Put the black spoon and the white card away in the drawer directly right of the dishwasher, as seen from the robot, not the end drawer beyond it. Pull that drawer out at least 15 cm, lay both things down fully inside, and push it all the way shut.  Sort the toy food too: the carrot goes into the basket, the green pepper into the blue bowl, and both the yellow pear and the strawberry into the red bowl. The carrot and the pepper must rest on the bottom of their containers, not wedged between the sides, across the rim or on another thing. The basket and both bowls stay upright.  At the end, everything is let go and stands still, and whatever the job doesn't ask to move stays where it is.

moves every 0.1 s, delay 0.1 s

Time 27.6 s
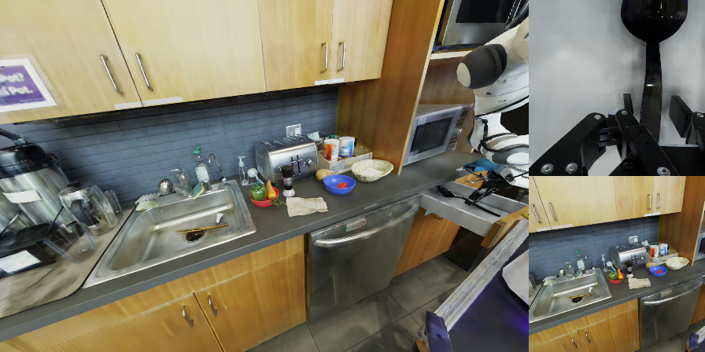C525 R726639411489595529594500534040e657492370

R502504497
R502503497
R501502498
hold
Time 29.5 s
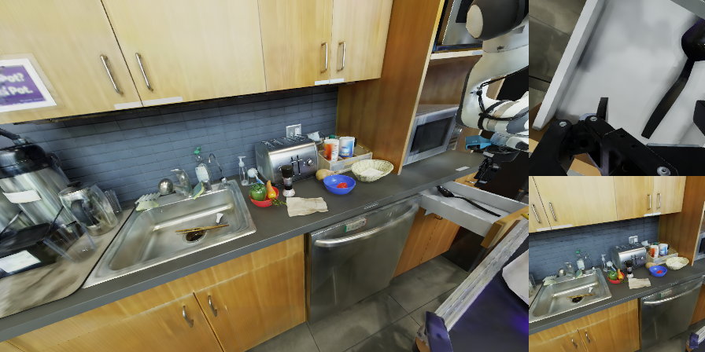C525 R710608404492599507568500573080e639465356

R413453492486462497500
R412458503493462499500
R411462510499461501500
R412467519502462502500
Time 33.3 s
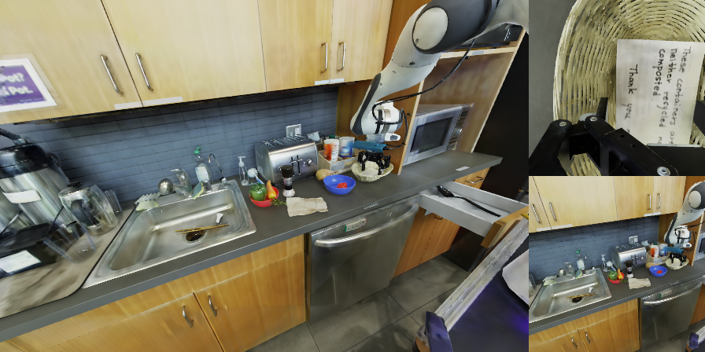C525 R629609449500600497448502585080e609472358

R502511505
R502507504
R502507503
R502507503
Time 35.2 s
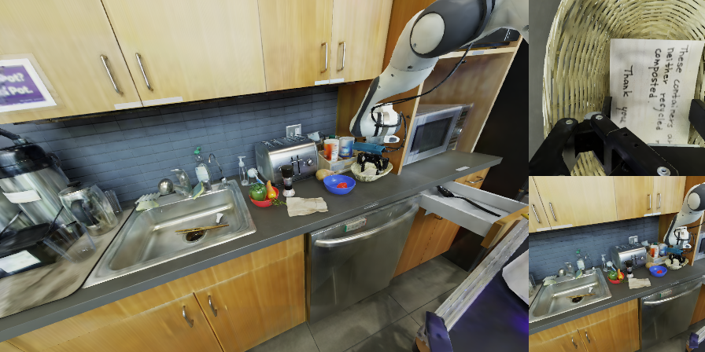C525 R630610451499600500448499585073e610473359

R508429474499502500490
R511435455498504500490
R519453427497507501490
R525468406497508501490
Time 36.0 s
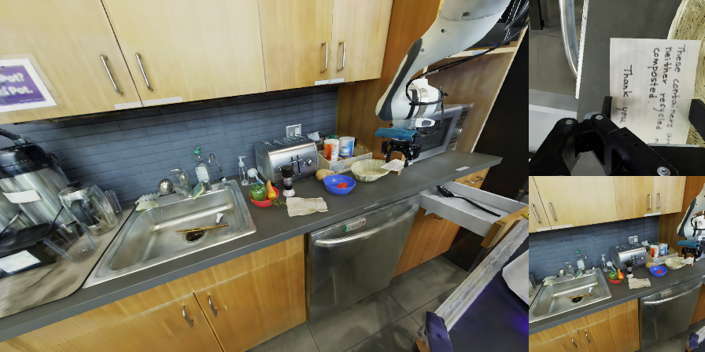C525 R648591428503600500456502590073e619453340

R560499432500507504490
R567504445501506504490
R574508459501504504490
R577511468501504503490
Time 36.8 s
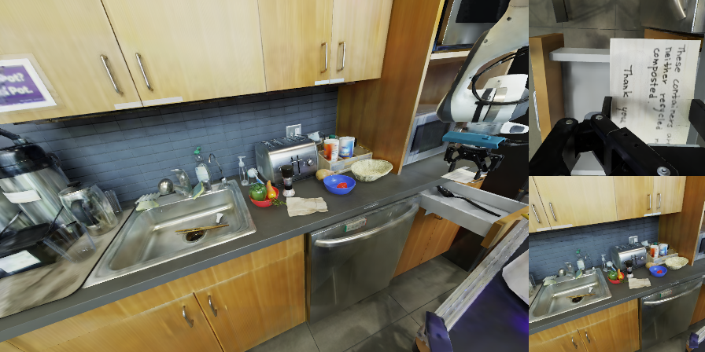C525 R694598400500600501468499595073e636451340

R540544503
R527541506
R514526507
R506511508
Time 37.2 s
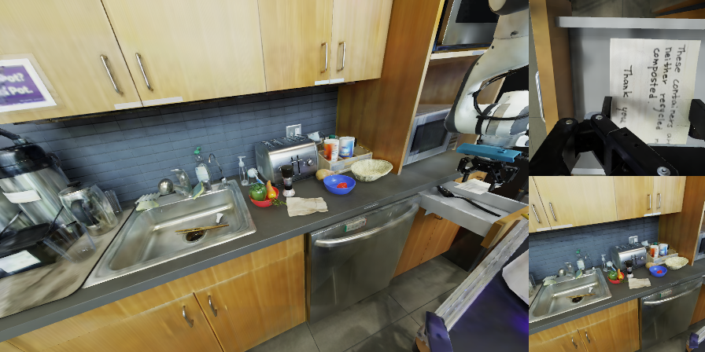C525 R707611398500600500469500595073e642460351

R501500508
R499493508
R499491506
R499491505
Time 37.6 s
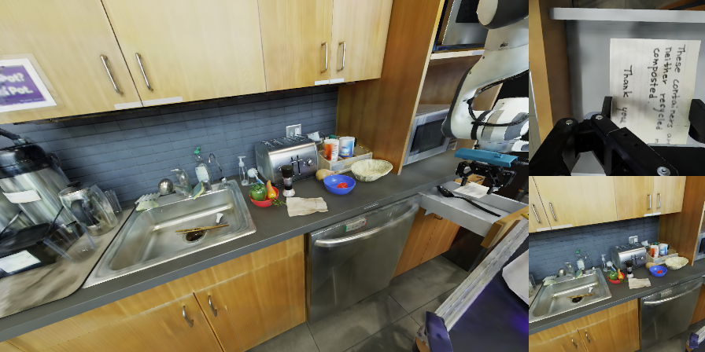C525 R708614399501600499469502595073e643464355

R498492503
R497493501
R497494500
R497495498
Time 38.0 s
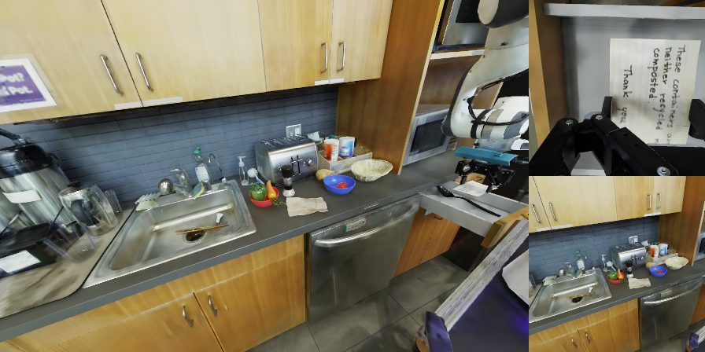C525 R708613401501600500468500595073e643464355

R497497497
R497499496
R497500496
R498500497
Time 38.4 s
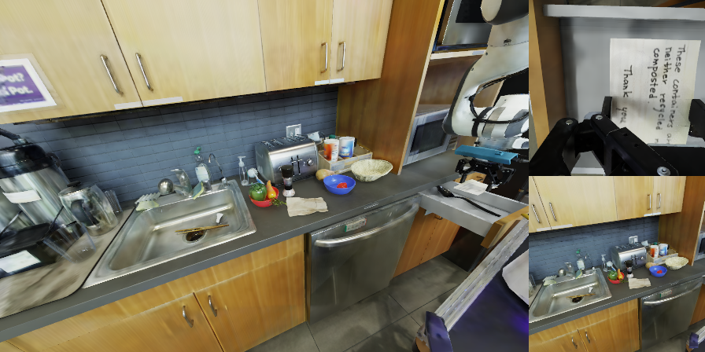C525 R708612401500600501468499595073e643463354

R499500498
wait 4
R499514501
R499528501
R499550502
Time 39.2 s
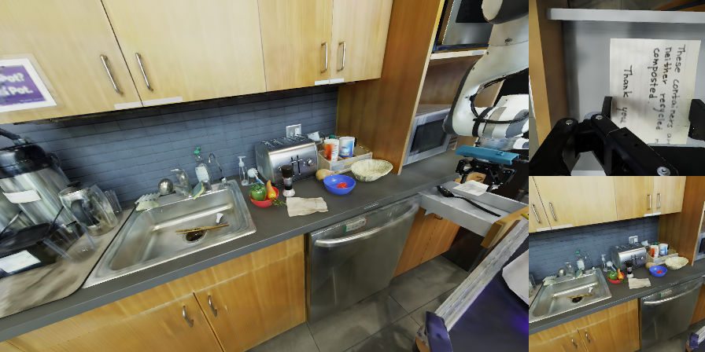C525 R707612400499600500468499595073e643463354

R502568502
R507572503
R509570505498500497490
R510558506499501497490
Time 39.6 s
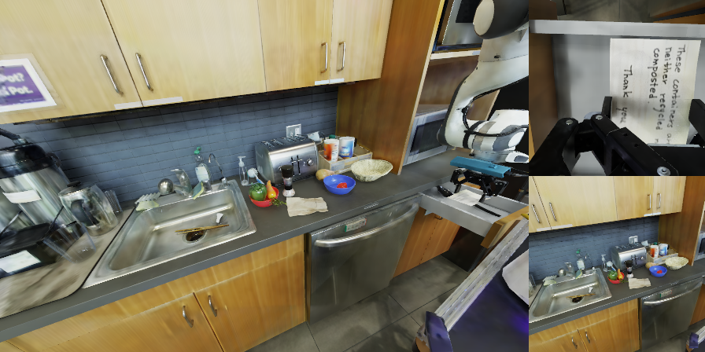C525 R705625399498600500468499595073e647470359

R510546508
R509537509
R508532508
R507525507
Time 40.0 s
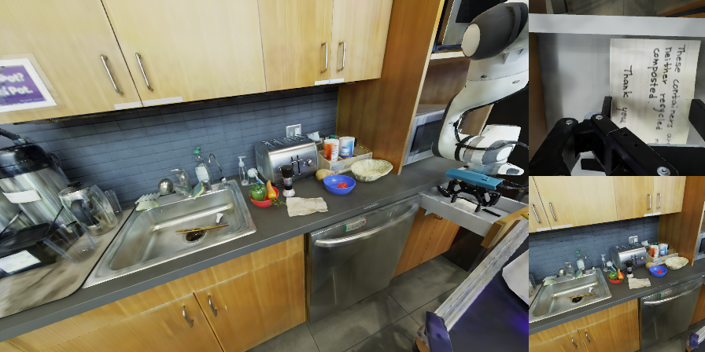C525 R705636399499600499468501595073e650479365

R506520506
R505515505501500499514
R505512505501500499514
R504510503500500499514
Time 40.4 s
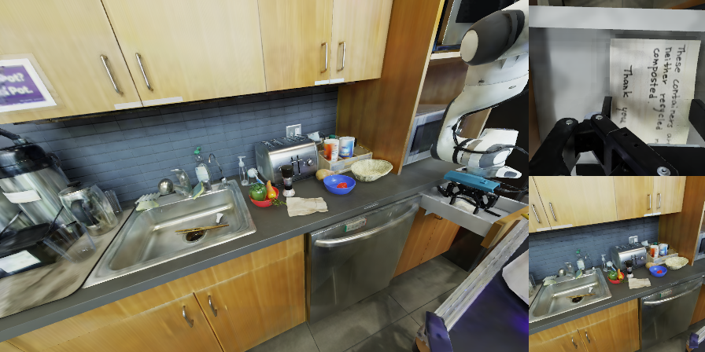C525 R706639400499600499468500595076e651481367

R503507501500501499509
R502504500
hold
hold
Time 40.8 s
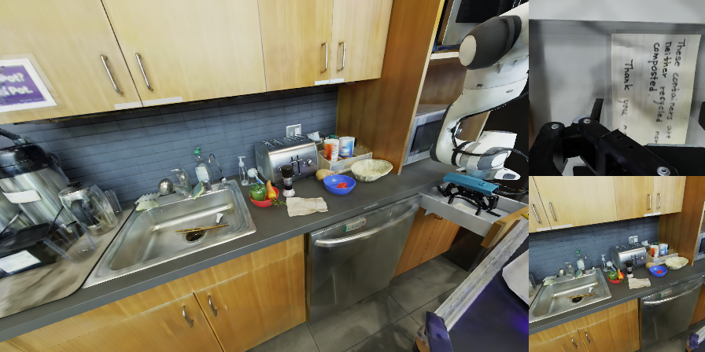C525 R707642401500600500468500595087e652483367

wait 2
R500483497
R501467495
R505442484
R507421472
R510421450502500503460
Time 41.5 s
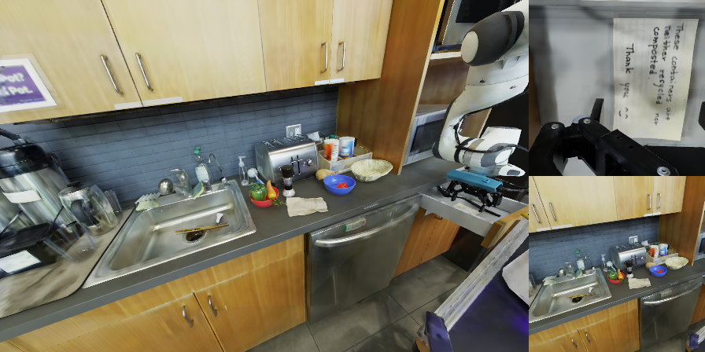C525 R711636401502600501469500595087e652479365

R512429433504500506460
R516450416506499507460
R521467407507498508460
R525483408509499508460
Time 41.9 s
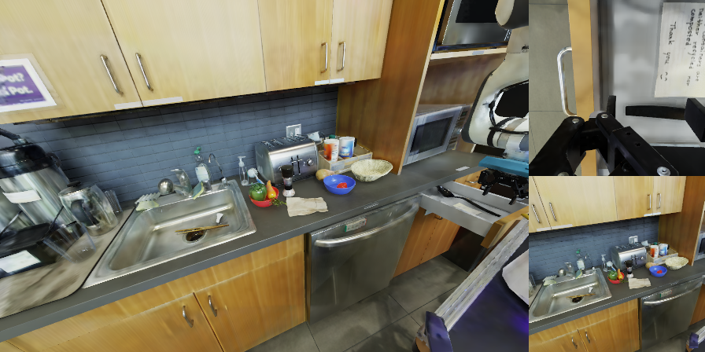C525 R720619384502600504469496595062e654465353

R525493415510499507460
R518511436513499507460
R512526455514498507460
R504543478515498506469
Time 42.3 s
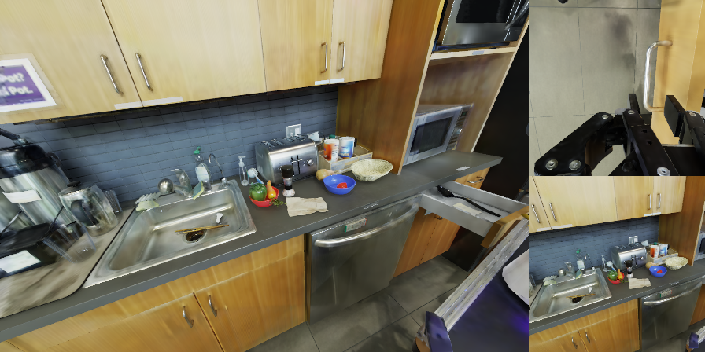C525 R731618358497599514471486595027e668462341

R502556492514497506478
R500559505511497505487
R500556512509498505500
R498542521506498503500
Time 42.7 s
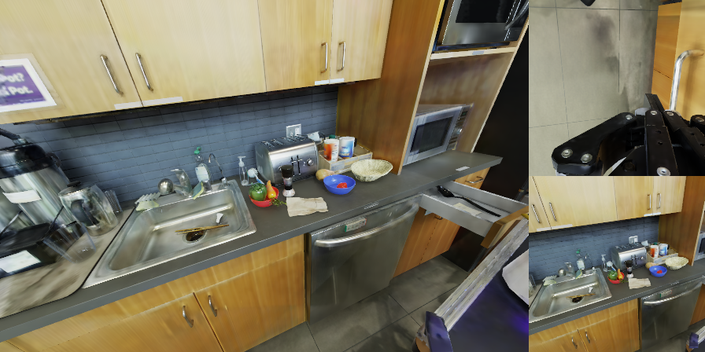C525 R731631352492596527471472592000e681469337

R496527528505498502500
R494515533504499501500
R492507535504499501500
R488503544506499502500
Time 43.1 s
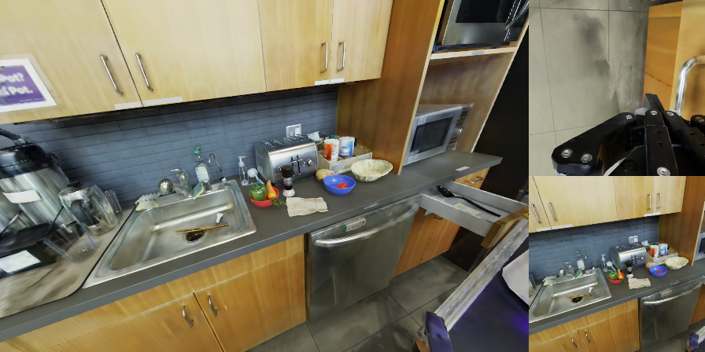C525 R730641359490594531471467590000e687477340

R483502553508499503500
R478502568511499504500
R473502581513498505500
R471502587515498505500
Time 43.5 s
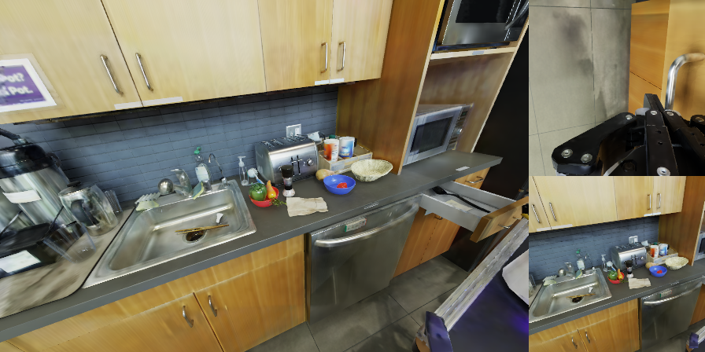C525 R726641371489592537473461588000e686478342

R471502589515498505500
R472503586515498505500
R473503581515498505500
R474503577515498506500
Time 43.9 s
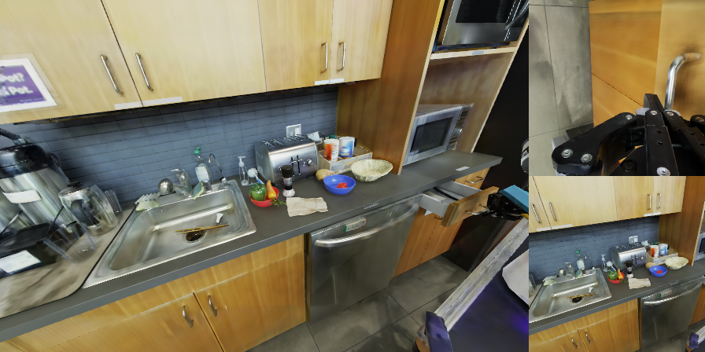C525 R719641394485586549474449582000e685481346

R475503574514498506500
R478503566513498505500
R481503558511499504500
R485502545508499503500
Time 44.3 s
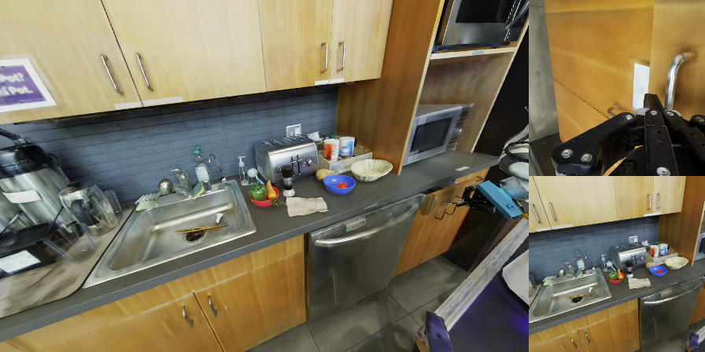C525 R713642413481578559477438575000e685486350

R488502534505498502500
R490501527504498501500
R491500524503499501500
R491500523
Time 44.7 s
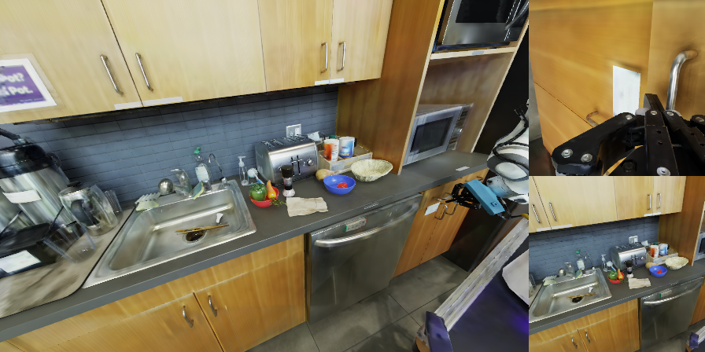C525 R710642421480576562477435572000e685489352

R490499523
R491499520
R492499516
R493499512
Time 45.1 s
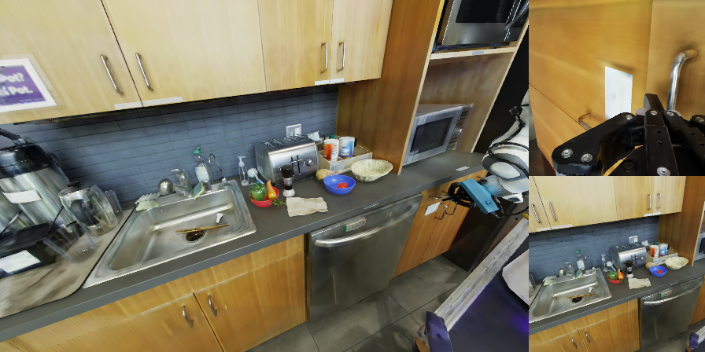C525 R709642425480575563477434571000e684490353

R494499510
R494499508
R495499508
R495499506
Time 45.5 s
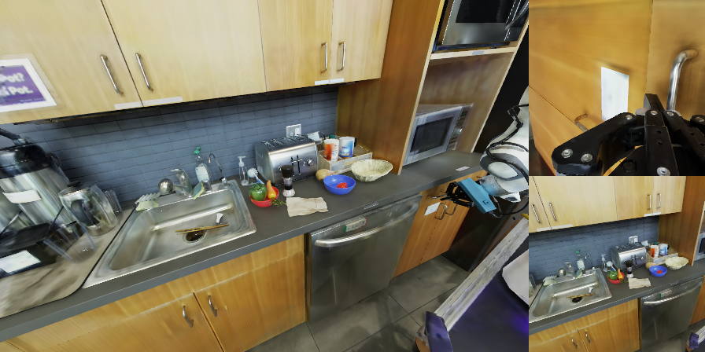C525 R709642426480574564477433571000e684491354

R496499503
R497499502
R497498502
R498498502
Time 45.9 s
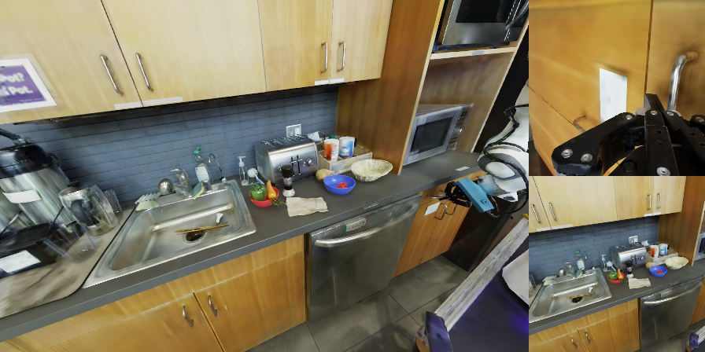C525 R708643427480575563477434571000e683491355

R499498502
R499497502
R499497502
R499497502
R499497502
R499497502
R499497502
R504489488
R508481474
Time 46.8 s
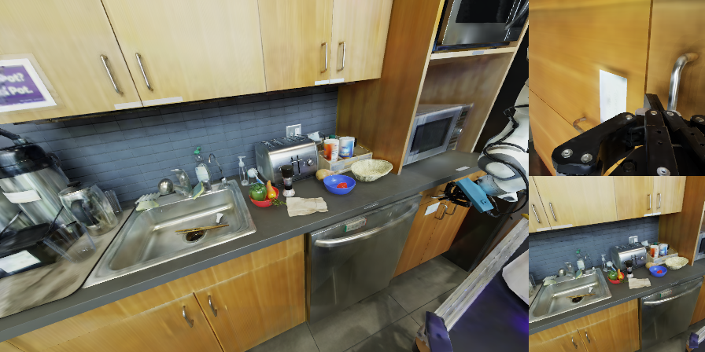C525 R708643427479575563477433571000e683491355

R507469461499498499540
R505457449497496497540
R492447446489487491540
R478442445482479485540
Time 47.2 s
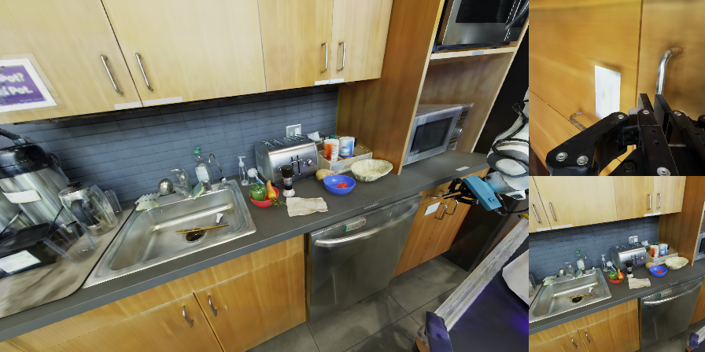C525 R709636423478573564475432569015e681484353

R464439451477473481540
R456437457475471478540
R455440462476473478540
R461444463478475478540
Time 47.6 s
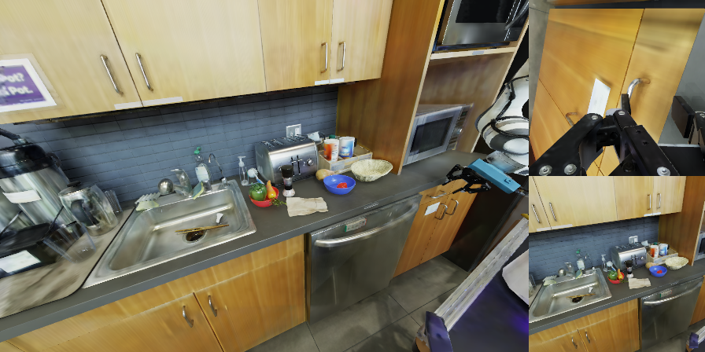C525 R699619417474586545448449568048e668467348

R469452464481478479534
R476458466483480480526
R479462470485482481518
R480464475486483482509
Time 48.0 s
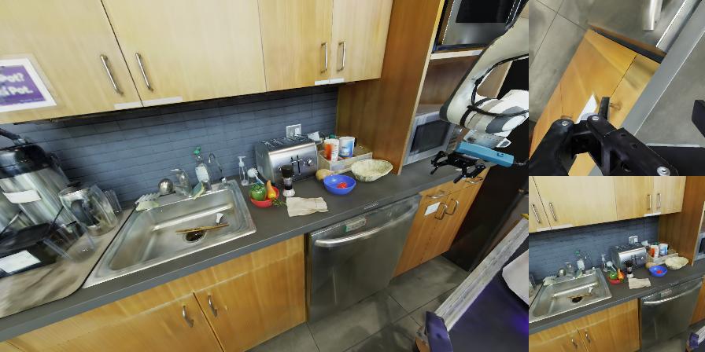C525 R684604413480596521425472560082e650454341

R477465481487482483500
R472465486488481484500
R467464491492477487500
R463463495495474490500
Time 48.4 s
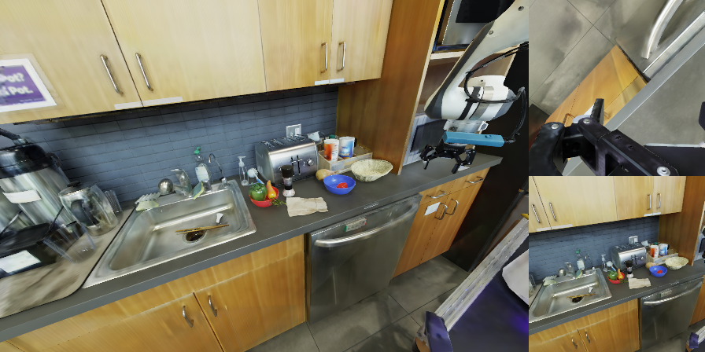C525 R673594411493600503412492546087e641448333

R454461499499467493500
R447460503501462496500
R439460508502458497500
R433461512502455498500
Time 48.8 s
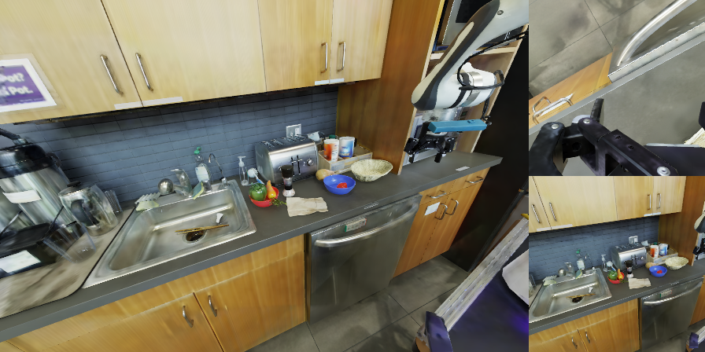C525 R656583413498600498401498517087e637444324

R430465516502454498500
R429468520503454498500
R428474522503455498500
R427479521502457498500
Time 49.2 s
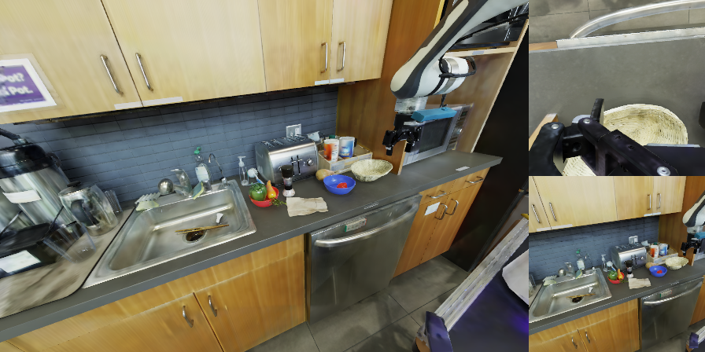C525 R629572416498600498404498474087e633442318

R425485519502459498500
R423489519502461498500
R422495518502464498500
R420500518502467498500
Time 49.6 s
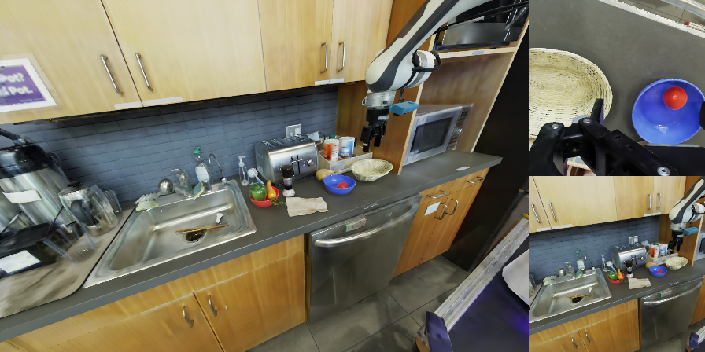C525 R602565418498600498421498439087e629442318

R419505517502471498500
R418508517501474498500
R418510516501476498500
R417511516502477498500
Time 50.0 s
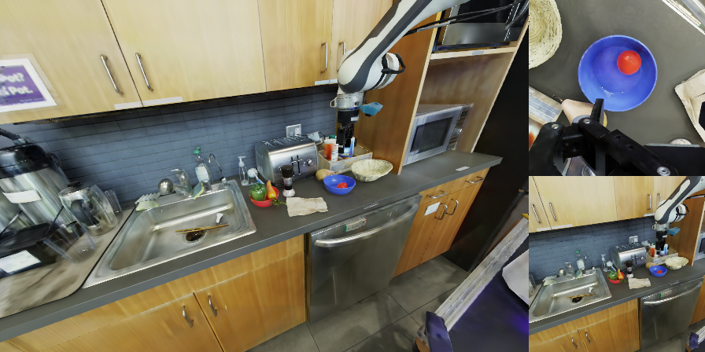C525 R574563418499600498440498420087e622444323

R417513516502478499500
R415514516502479499500
R415516515502479499500
R414518515502480499500
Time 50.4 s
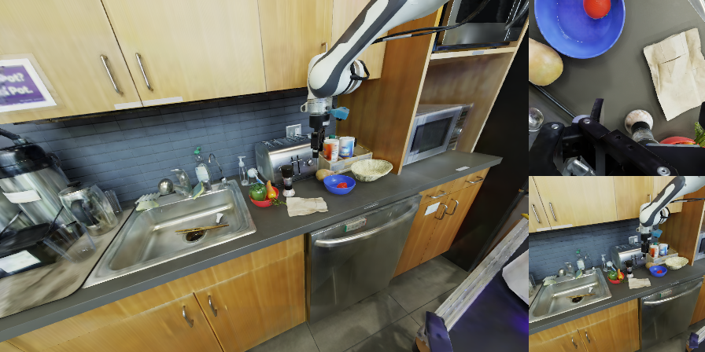C525 R547564416499600498456498410087e612449330

R412519515502480499500
R411520515502481499500
R410521516502481499500
R409522516502482499500
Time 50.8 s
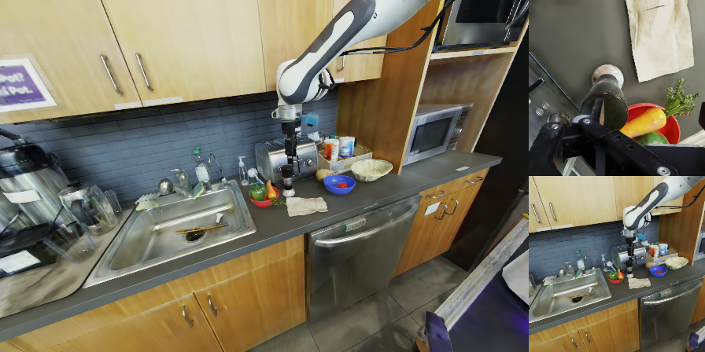C525 R519567413500600498473498404087e600458337

R411522517503482500500
R413522519503483500500
R430521521503486500500
R445519523502488501500
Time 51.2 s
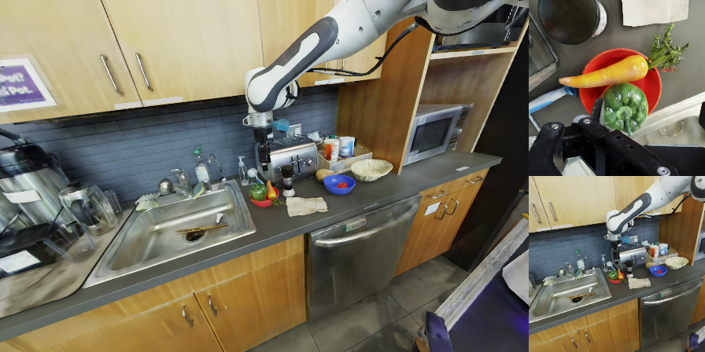C525 R493569409501600498488498401087e587471342

R468517526502492501500
R485513528502494501500
R496511528503496501500
R500509525503497501500
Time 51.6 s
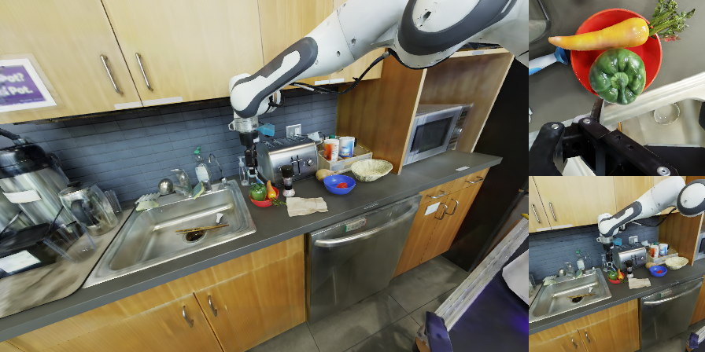C525 R482572410501600497494497400087e579482344

R502508522503497501500
R503509520503497500500
R503509517502497500500
R502507512
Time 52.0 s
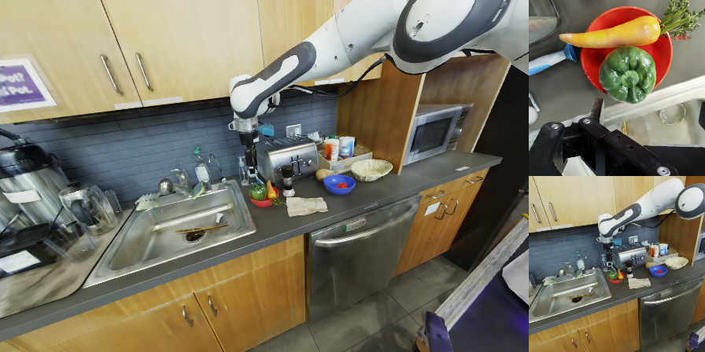C525 R482572413501600499496499400087e578485345

R500504506
R498501501
R497499499
R498498498
